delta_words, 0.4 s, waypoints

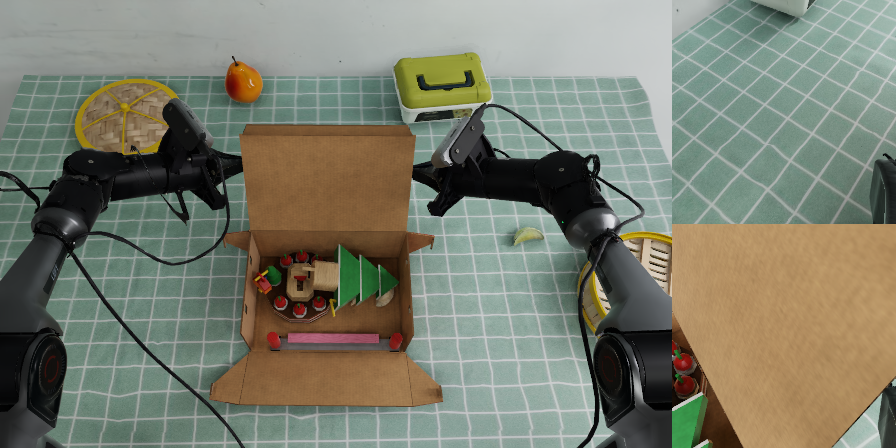R 127 660 445, -71 55 44, 55 3 84, 0. L -151 650 453, 70 53 48, 58 -1 -82, 0. Camera 851, 0 88 47, 100 0 0

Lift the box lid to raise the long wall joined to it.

R right 26 down 42 near 4 tipnear 7 cw 11 tipright 9 L left 25 down 54 near 9 tipnear 9 ccw 10 tipleft 9
